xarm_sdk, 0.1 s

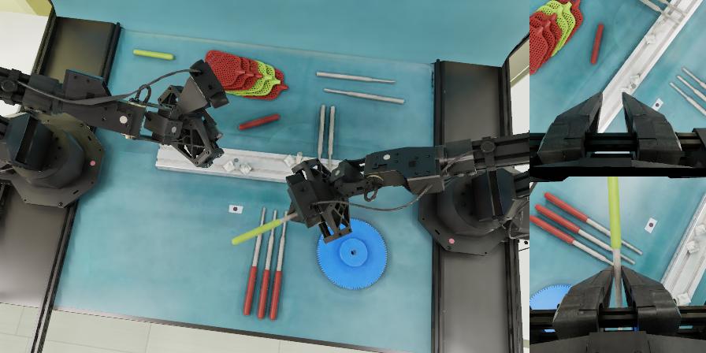R -78 -81 126, -25 54 -81, 87 49 6, 8. L 58 91 185, 33 -46 -82, -80 -60 2, 21. Camera -239 -27 897, 29 2 -96, 11 -99 1
right.set_servo_cartesian([-78.4, -80.7, 126.4, 175.9, -36.0, 121.6])
right.set_gripper_position(114)
left.set_servo_cartesian([57.6, 91.3, 185.3, 178.6, -34.8, -52.0])
left.set_gripper_position(282)

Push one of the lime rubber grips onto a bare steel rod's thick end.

right.set_servo_cartesian([-94.1, -85.4, 112.9, 177.6, -35.6, 130.2])
right.set_gripper_position(0)
left.set_servo_cartesian([84.3, 114.2, 176.7, 179.6, -34.1, -41.5])
left.set_gripper_position(269)
